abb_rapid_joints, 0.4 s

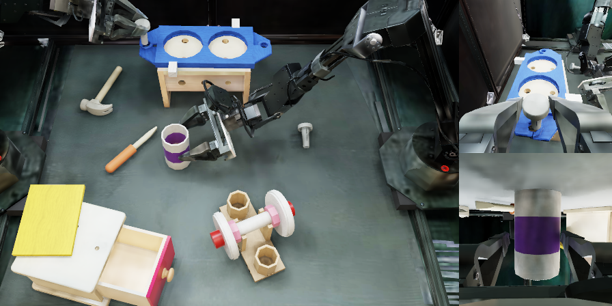R joints -18 32 29 140 51 -161, 53 71 56, -24 93 -28, -97 -25 -1, 62. L joints 64 -6 42 -89 50 119, 265 150 203, 10 -93 -36, -99 -10 -1, 31. Camera -500 -11 857, 55 -3 -84, -2 -100 2
T_ROB_R: MoveAbsJ [-18.5,31.8,29.3,139.7,51.0,-161.5], vmax, fine, tool0;
T_ROB_R: g_MoveTo 62.3;
T_ROB_L: MoveAbsJ [63.6,-6.3,41.8,-89.2,50.5,119.3], vmax, fine, tool0;
T_ROB_L: g_MoveTo 31.5;

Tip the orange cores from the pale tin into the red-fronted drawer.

T_ROB_R: MoveAbsJ [-18.1,32.6,28.9,140.4,51.0,-161.3], vmax, fine, tool0;
T_ROB_R: g_MoveTo 63.2;
T_ROB_L: MoveAbsJ [63.8,-5.7,41.8,-90.2,50.8,120.2], vmax, fine, tool0;
T_ROB_L: g_MoveTo 17.9;
